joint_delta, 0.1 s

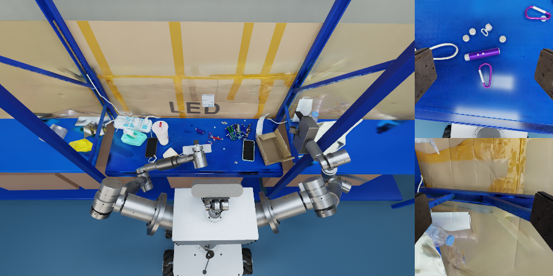R joints 117 -66 -46 -150 48 116 -60, 397 -413 416, 92 2 -38, 38 -2 92, 78. L joints 41 111 -45 -102 -10 120 -82, 384 77 121, 42 4 -91, 10 -100 0, 78. Camera -196 48 1307, 49 -3 -87, -2 -100 2

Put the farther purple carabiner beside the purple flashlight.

done
